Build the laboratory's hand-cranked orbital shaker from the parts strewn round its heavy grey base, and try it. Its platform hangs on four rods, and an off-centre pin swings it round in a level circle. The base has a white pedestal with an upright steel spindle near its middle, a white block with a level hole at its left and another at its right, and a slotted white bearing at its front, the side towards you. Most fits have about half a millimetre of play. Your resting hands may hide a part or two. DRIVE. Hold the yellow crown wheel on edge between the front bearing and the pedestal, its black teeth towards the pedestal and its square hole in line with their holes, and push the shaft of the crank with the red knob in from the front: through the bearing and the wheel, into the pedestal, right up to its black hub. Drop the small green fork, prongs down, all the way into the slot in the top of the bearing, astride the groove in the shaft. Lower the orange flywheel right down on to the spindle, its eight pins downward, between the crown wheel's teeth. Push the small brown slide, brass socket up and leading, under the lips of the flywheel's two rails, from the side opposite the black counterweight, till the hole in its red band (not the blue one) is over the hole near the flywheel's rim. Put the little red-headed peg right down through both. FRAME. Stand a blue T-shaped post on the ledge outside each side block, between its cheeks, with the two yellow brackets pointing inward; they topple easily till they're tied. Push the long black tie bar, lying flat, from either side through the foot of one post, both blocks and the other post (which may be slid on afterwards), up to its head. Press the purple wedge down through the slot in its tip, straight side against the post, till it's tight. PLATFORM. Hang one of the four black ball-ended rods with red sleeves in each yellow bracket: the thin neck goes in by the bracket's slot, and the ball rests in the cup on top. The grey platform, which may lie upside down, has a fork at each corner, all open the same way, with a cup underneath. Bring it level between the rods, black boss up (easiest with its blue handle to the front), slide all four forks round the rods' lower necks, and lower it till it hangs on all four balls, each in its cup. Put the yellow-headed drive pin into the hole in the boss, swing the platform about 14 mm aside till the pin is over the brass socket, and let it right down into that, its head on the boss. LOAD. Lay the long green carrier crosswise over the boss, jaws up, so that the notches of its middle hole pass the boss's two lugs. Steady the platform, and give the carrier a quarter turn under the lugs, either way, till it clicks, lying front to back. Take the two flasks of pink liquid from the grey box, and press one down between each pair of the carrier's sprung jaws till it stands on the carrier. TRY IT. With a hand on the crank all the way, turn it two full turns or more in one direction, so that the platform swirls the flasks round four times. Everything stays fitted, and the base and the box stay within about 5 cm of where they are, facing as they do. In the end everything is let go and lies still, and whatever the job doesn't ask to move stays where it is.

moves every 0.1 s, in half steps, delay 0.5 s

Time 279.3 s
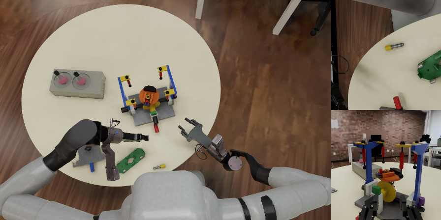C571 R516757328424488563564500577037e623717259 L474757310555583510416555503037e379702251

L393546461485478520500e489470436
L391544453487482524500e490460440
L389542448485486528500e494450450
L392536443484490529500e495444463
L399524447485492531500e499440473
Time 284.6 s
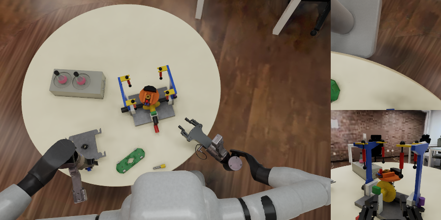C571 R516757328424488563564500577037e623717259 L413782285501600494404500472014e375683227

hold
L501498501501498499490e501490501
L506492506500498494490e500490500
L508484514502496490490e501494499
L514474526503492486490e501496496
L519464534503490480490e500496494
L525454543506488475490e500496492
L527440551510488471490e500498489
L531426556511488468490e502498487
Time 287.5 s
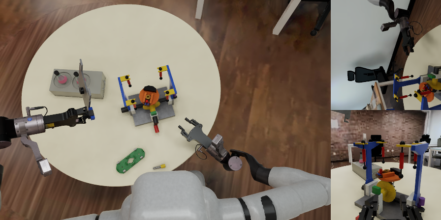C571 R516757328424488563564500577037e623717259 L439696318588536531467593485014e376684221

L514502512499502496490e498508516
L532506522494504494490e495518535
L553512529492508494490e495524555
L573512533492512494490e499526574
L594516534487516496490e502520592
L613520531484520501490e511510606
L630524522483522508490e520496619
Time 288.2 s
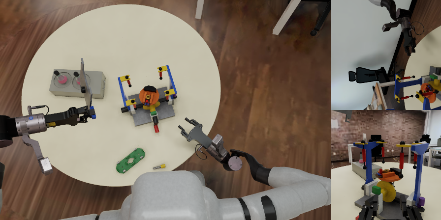C571 R516757328424488563564500577037e623717259 L442696320589535529469594484014e376686226

L640528510481526518490e533480627
L642538497482528528490e547460630
L635548487485526539490e561440624
L616560480489522549490e574420612
L592568478492518558490e586406595
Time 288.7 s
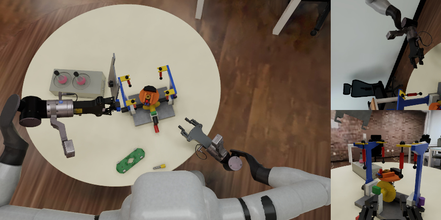C571 R516757328424488563564500577037e623717259 L463701327592536515468592477014e377689245

L561574480496514565490e595396578
L531574489503508569490e602392557
L500568500509502569490e603394535
L474556511511498567490e600400518
L459542520514494561490e595410503
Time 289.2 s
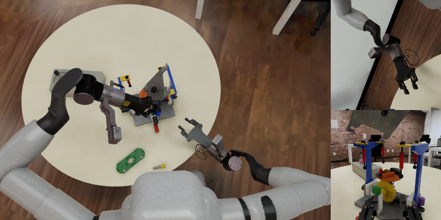C571 R516757328424488563564500577037e623717259 L495713325577563490437573474014e391677273

L449526527516490554490e584424495
L449514527516490546490e570442489
L457506525513492534490e553458488
L471500516507496521490e533476494
L484498510504496510490e513490496
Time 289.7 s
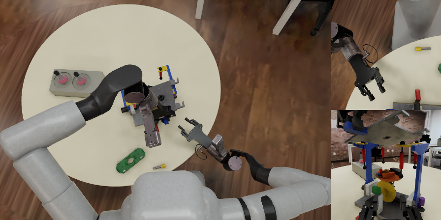C571 R516757328424488563564500577037e623717259 L497731324525596492405523477014e416651285

L491500505
L494500503
L494500503
L494500503
L494500503
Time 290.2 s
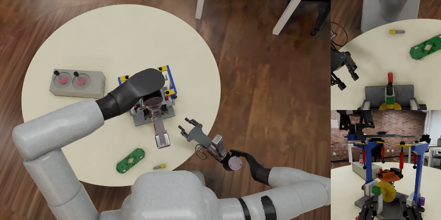C571 R516757328424488563564500577037e623717259 L489733328501600500404501473014e428641284

L496500504
L496500504
L494500503
L493500504
L496500504
L496500504
L494500503
L494500503
L494512506
L493522510
L491532508
L493532507e518498505
L493532507e520496503
L490530510
L490530510
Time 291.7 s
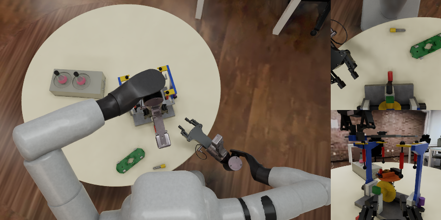C571 R516757328424488563564500577037e623717259 L489734329501600501404501473014e429641284

L493530507
L494518506
L493516507
L493520510
L493524507
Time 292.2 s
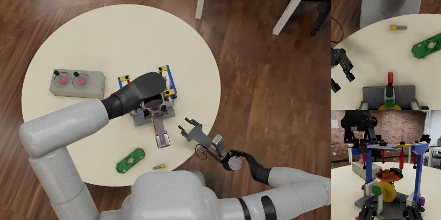C571 R516757328424488563564500577037e623717259 L489741330501600501404501473014e431642286

L493522507e493522513
L493518507e490522513
L497516506
L497512506
L496512507
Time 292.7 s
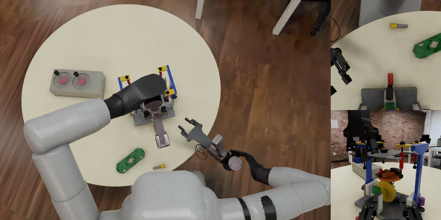C571 R516757328424488563564500577037e623717259 L489747331501600501404501473014e431645288

L494512506
L494512506
L494510506
L494510506e493514507
L493512507e491516508
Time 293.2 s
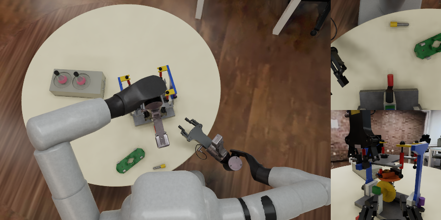C571 R516757328424488563564500577037e623717259 L488750332501600501404501473014e431648290

L496510504
L496510504
L496508507
L494510506
L494510506
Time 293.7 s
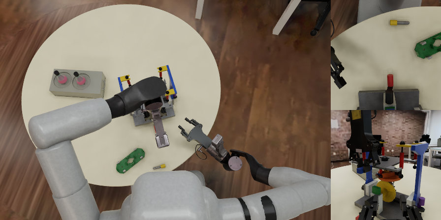C571 R516757328424488563564500577037e623717259 L488753332500600501404500473014e430650291

L493512504
L494508506
L494504506
L496502504
L494502503
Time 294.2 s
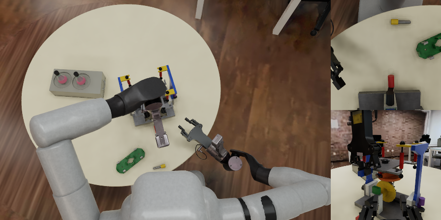C571 R516757328424488563564500577037e623717259 L488755333501600501404501473014e430652292

L494502503
L494500503
L494502503
L494502503
L494502503
L494502503
L494502503
L496500501
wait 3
L497500508
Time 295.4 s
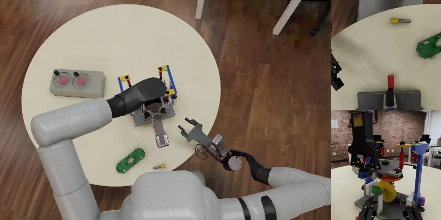C571 R516757328424488563564500577037e623717259 L488756333501600501404501473014e430652292

L494500514497500500490
L493500518
L495502515
L498502510
L497502508
L497500508
L497500511
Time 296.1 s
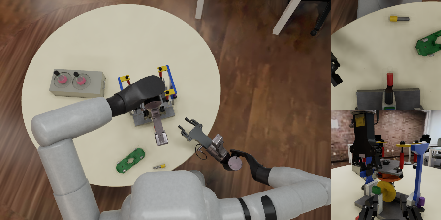C571 R516757328424488563564500577037e623717259 L487756335500600500404500473014e430653293

L498502510e496512504
L497502508e494512506
L501500507
L498498510
L498500510
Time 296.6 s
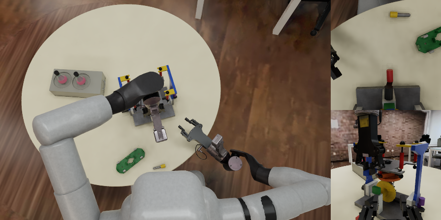C571 R516757328424488563564500577037e623717259 L486756338501600500404500472014e430654293

L500504508
L500506506
L500506503
L501508501
L501510501
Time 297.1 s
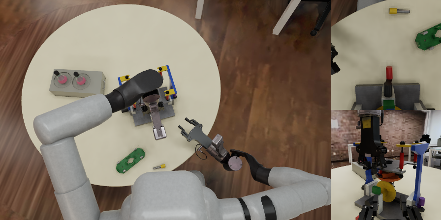C571 R516757328424488563564500577037e623717259 L485756340500600500404500472014e430656294

L500508500
L500504500
hold
hold
hold
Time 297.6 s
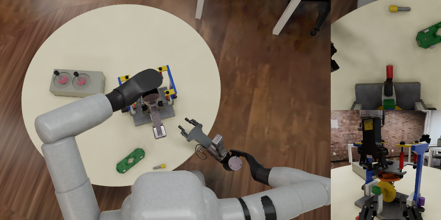C571 R516757328424488563564500577037e623717259 L485758341500600500404500472014e430657295

L500502500500502500524
L500500500500502500524
L501500499500500500520
L501500499500500500505
hold
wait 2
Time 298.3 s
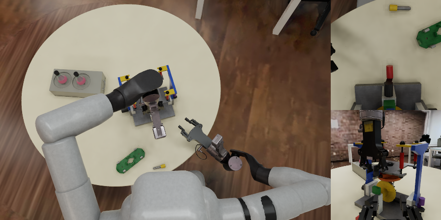C571 R516757328424488563564500577037e623717259 L485758341500600500404500473024e431657295

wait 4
L504488501497496494500e490502498
L515456505493486479500e463504491
L522408517492476460500e431510480
L521362530491470445500e406516468
L505326537490468435500e395522457
L481308541494468433500e395526448
L457312536498472438500e405526444
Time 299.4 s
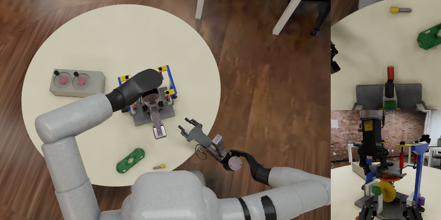C571 R516757328424488563564500577037e623717259 L486757340504600498404503471037e428658294

L449342524502480448500e426524449
L457400516503488469500e454516467
L479460507502494487500e482508487
L496492501
hold
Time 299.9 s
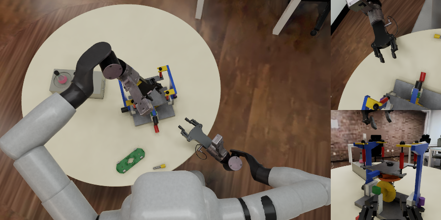C571 R516757328424488563564500577037e623717259 L488718347552585497427543448037e407661286

hold
hold
L490508513496494499500e500506503
L467530543489480494500e498518507
L432562579480462491500e498536513
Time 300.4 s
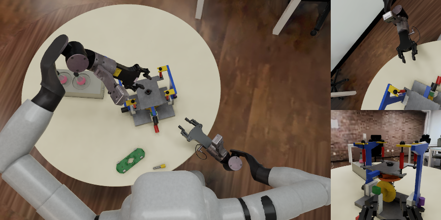C571 R516757328424488563564500577037e623717259 L482701349568574503440557443037e398665280

L395600601472448491500e497550514
L366628603466438491500e497560514
L350644592466436494500e498562513
L350644569470442498500e498558510
L370622544476452501500e498548507
L415580521484470501500e500530503
L462536506493488501500e500514500
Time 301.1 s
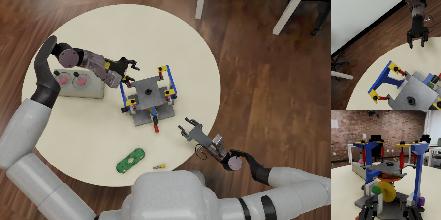C571 R516757328424488563564500577037e623717259 L464717368570570514468548418037e398673282

L490510501
hold
hold
hold
R492502494499496499500e500498503
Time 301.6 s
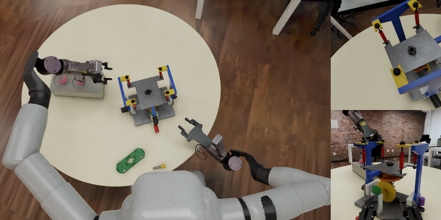C571 R516757328424488563564500577037e623717259 L439741378564573524498533406037e397682283

R469512480499484493500e497498514
R440524461499470484500e492498530
R421538440499456479500e488496542
R420550422498446474500e485492553
R434562411498440469500e483484560
R457568406498436463500e483476563
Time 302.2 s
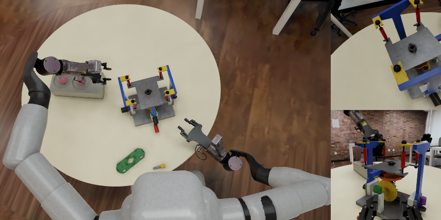C571 R515758327422489561561500579037e623717260 L438742378564573524499533405037e397683283

R482572409497438462500e483470560
R510568421495446463500e483466555
R528558437495456466500e486466546
R533544457495466472500e491470534
R524526479498480483500e493480521
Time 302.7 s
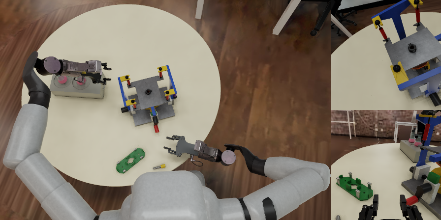C571 R496773303402515514513494599037e620714271 L438742378564573524499533405037e397683283

R510508496502494493500e497490508
R501502501
hold
hold
hold
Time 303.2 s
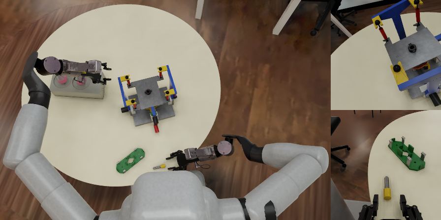C571 R501786288410539480478500598037e617708281 L438742378564573524499533405037e397683283

R482510498e487512512
R442528489e461536532
R428530480499498501500e453544534
R458516479e471528519
R489506494
hold
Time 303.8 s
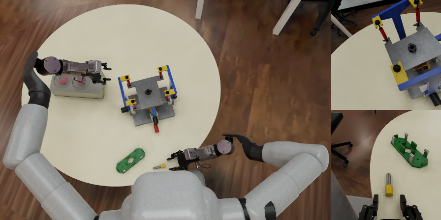C571 R501787288411540479477500597037e616708283 L438742378564573524499533405037e397683283

hold
hold
hold
R500500500499500499463
R500500500499500499463
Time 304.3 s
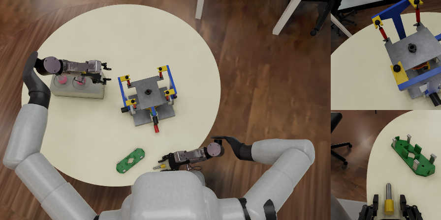C571 R492791286411540478476500597037e610713287 L438742378564573524499533405037e397683283

R500500500500500500475
R500500500500500500487
R500500500500500500487
R500500500500498500487
R500452500
R500404500
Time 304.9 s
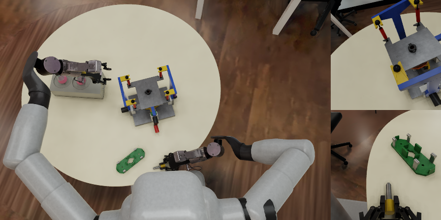C571 R492792286411540478477501597015e610713287 L438742378564573524499533405037e397683283

R499420504
R499468504
R500496503
hold
hold
R494488511507496504490e497498506
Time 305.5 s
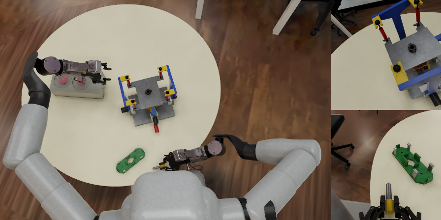C571 R492782285412541477476501597015e613709286 L438742378564573524499533405037e397683283

R477464533524480513490e484496521
R458432560546460522490e464492546
R445404584570442527490e445480564
R446390597587428524490e428468575
R453388607597420518490e415454579
R464392621603422506490e407440576
R473394634605430496490e405428563
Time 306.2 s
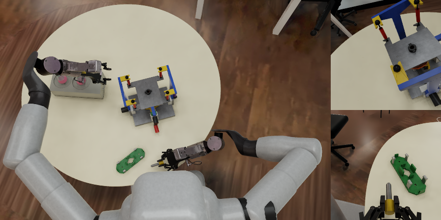C571 R489775289412538472466489593015e611706289 L438742378564573524499533405037e397683283

R479392640599440491490e410424551
R480396630588454488490e420430535
R484408604568468490490e437444521
R487436565541482494490e460464511
R494470528517494498490e482484504
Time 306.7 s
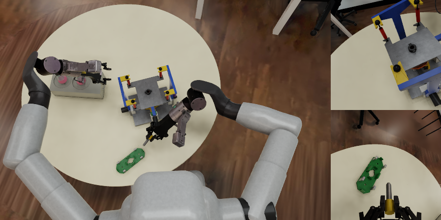C571 R480750316437564456426433508015e591696306 L438742378564573524499533405037e397683283

R498492507
hold
hold
hold
R500508508506500494490e493492501
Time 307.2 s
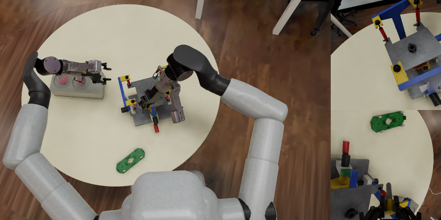C571 R477732337451585480426448458015e577684313 L438742378564573524499533405037e397683283

R501528530520504481490e477478505
R500546558537508470490e460462505
R503544581553506463490e449448505
R507528591559504463490e445444500
R505508584554502470490e452450496
R505496557537500481490e469466497
R501496521514500492490e486484497
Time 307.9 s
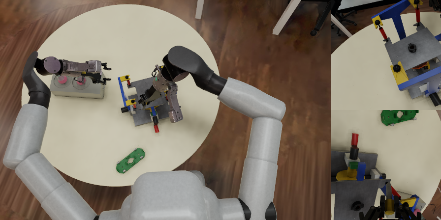C571 R478738344462592494419463454015e573680313 L438742378564573524499533405037e397683283

hold
hold
hold
hold
R499508501
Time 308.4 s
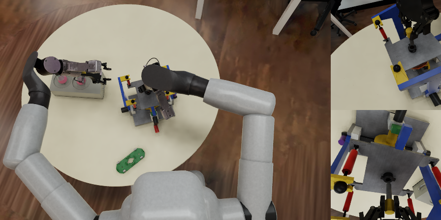C571 R479741361482594530414499449015e564671313 L438742378564573524499533405037e397683283

R499516501
R500520500
R501520499
R499518499
R500518497
R500524497
R500528497
R500526494
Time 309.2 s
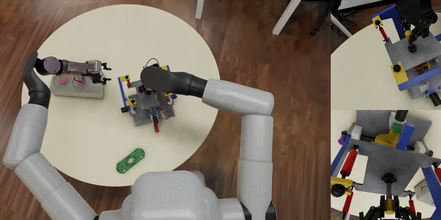C571 R479743362483594530413500450015e563672313 L438742378564573524499533405037e397683283

R499520490
R498512483
R498508480
R499508482
R500508486
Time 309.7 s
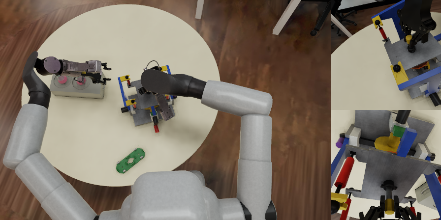C571 R479748362483594530413500450015e563674314 L438742378564573524499533405037e397683283

R500510492
R501512496e500496500
R503514497e500496500
R501512499
R500512497
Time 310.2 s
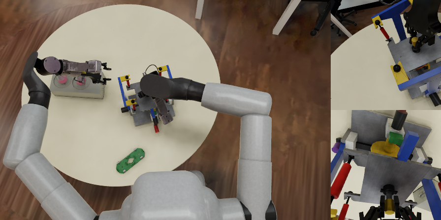C571 R478749358482594531414500450015e564674314 L438742378564573524499533405037e397683283

R500514497
R500512497
R500508497
R500506497
R500504497
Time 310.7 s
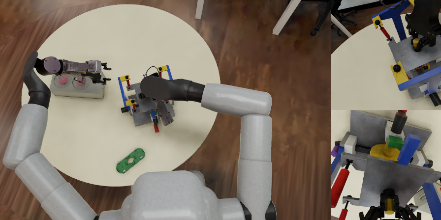C571 R478752358482594530413500450015e564674314 L438742378564573524499533405037e397683283

R500504497
R500504497
R500504497
R500504497
R500504497
R500504497
R500504497
R500504497
R500504497
R501502499500500500514
R500500500500500500507
R500500500500500500505
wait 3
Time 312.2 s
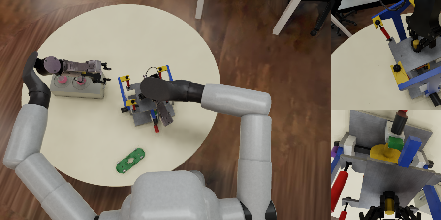C571 R478753358482594531413500450015e564675314 L438742378564573524499533405037e397683283

R506476477
R512452455
R514434448
R515430449
R515430449e527434477
R515430449e523426472
R512454475
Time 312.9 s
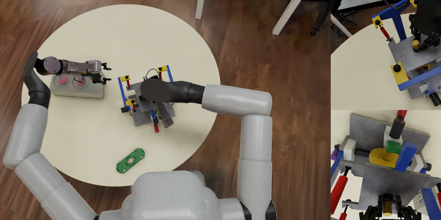C571 R479751355483594530413500450021e565673313 L438742378564573524499533405037e397683283

R504480496
R503494503
R500494503
R500494503
R500494503
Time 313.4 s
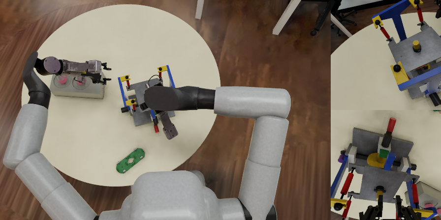C571 R482737341482594529414500450021e571661309 L438742378564573524499533405037e397683283

R500494503
R500494503
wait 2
R497506494496504504500e501506501
R486524480484510510500e501520507
R471550456470520518500e498540516
R456572437456532523500e497560520
R449584421444542526500e495576521
R445588414436550526500e497590520
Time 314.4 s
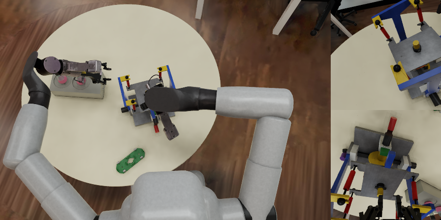C571 R483735341482594530413500450021e571660309 L438742378564573524499533405037e397683283

R445588411432558521500e495600515
R451588414430562514500e496606510
R458588416431564509500e496608501
R468588420432564501500e499606493
R479584423436558494500e499598487
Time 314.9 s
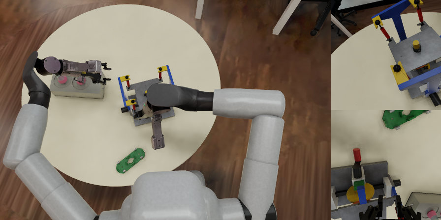C571 R473749327469595504406470481021e571672312 L438742378564573524499533405037e397683283

R489576430444550488500e498588483
R494564436454540486500e499574482
R497548448465528489500e499556484
R501532466477516494500e500534489
R499514484490506498500e499514496
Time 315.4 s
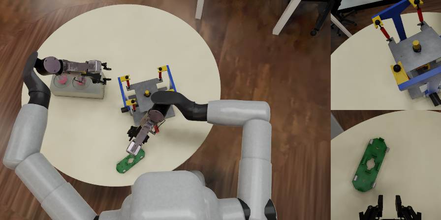C571 R462769308453584472420473553021e571696313 L438742378564573524499532405037e397683283

R499504496
hold
hold
hold
hold
